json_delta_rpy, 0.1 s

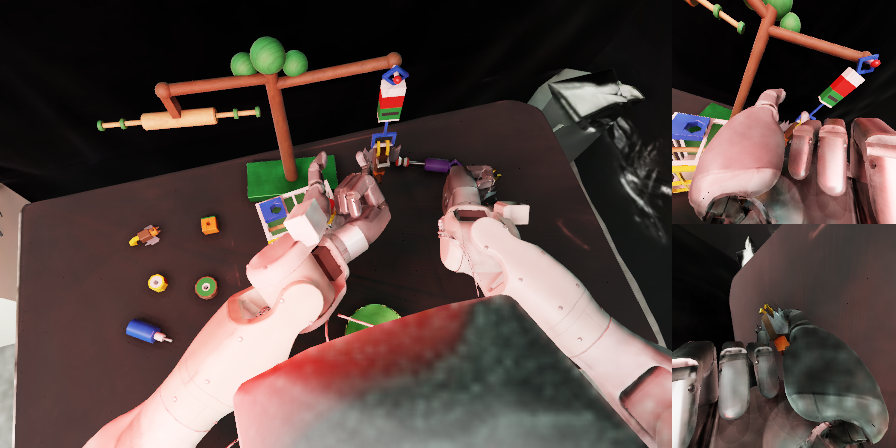R 455 -344 77, 23 -85 -48, -96 -27 0, 38, tips -46 -74 199, -42 -119 199, -23 -78 100, -3 -80 92, 15 -86 82. L 495 -60 265, 98 -14 16, -10 -96 -26, 46, tips -47 75 196, -46 131 198, -19 78 98, 0 79 93, 19 85 82. Camera 190 34 806, 35 -10 -93, -27 -96 0

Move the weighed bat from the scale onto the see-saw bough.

{"right": {"position": {"x": 0.4, "y": -0.4, "z": 0.8}, "grip": 0.39}, "left": {"position": {"x": -1.7, "y": -18.1, "z": -20.4}, "rotation": {"roll": -0.9, "pitch": 5.4, "yaw": 1.5}, "grip": 0.47}}
